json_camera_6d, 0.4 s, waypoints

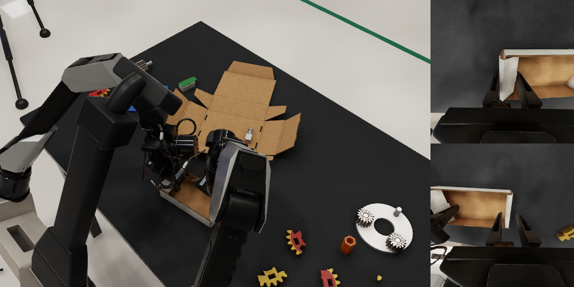R 14 154 1068, 4 54 84, 83 45 -33, 30. L -118 111 1155, 13 59 79, 81 40 -43, 30. Camera 964, 0 -65 -76
{"right": {"position": [0.014, 0.154, 1.068], "rotation": [0.551, -0.712, 0.436, 0.834, 0.445, -0.326], "gripper": 0.030}, "left": {"position": [-0.118, 0.111, 1.155], "rotation": [0.571, -0.700, 0.429, 0.810, 0.395, -0.433], "gripper": 0.030}}

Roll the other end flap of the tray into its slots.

{"right": {"position": [0.011, 0.168, 1.083], "rotation": [0.569, -0.706, 0.422, 0.819, 0.445, -0.361], "gripper": 0.030}, "left": {"position": [-0.118, 0.111, 1.155], "rotation": [0.571, -0.701, 0.429, 0.810, 0.395, -0.434], "gripper": 0.027}}
